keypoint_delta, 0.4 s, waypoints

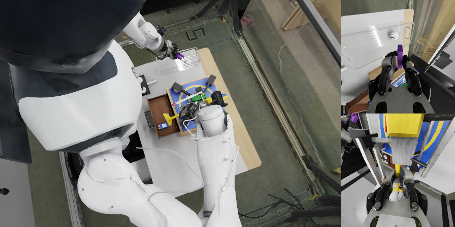R 85 807 239, -21 87 45, 40 49 -77, 12. L 35 921 597, 62 77 14, 74 -64 21, 12. Camera 1072, 0 96 27, 100 0 0

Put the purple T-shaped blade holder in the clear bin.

R500500500505506491495494509 L499506503488509503506494508
